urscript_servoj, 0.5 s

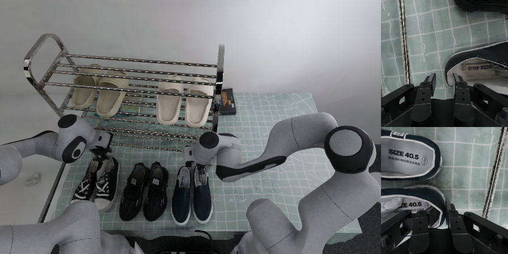R joints 119 -50 -100 -150 -84 134 -50, 366 -77 66, 13 9 -99, 99 2 14, 8. L joints -76 -37 99 -149 52 144 33, 426 377 96, 8 -13 -99, -98 17 -10, 28. Camera -84 -36 1091, 55 0 -83, -2 -100 -1
servoj([2.0849, -0.8744, -1.7495, -2.6125, -1.4726, 2.3460, -0.8755]) # right
rq_move(231) # right
servoj([-1.3348, -0.6435, 1.7196, -2.5928, 0.9111, 2.5127, 0.5828]) # left
rq_move(172) # left

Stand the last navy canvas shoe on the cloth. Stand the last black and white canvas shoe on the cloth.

servoj([2.0791, -0.8727, -1.7427, -2.6165, -1.4682, 2.3459, -0.8763]) # right
rq_move(171) # right
servoj([-0.9556, -0.7262, 1.3819, -2.7010, 0.8482, 2.3840, 0.6619]) # left
